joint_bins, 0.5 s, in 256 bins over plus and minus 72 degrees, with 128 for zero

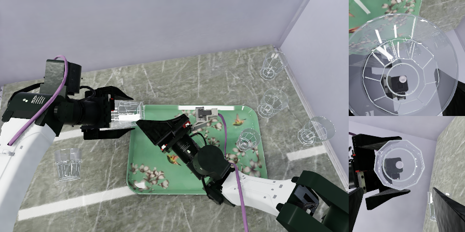R joints 39 108 44 71 9 78, 388 24 198, 86 51 10, 18 -11 -98, 86. L joints -17 116 109 -58 24 -99, 431 70 199, 24 -50 -83, 93 -13 35, 76. Camera 153 2 743, 41 -9 -91, -20 -98 1

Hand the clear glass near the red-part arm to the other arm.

127 137 145 118 128 128 254 128 128 128 128 128 128 105
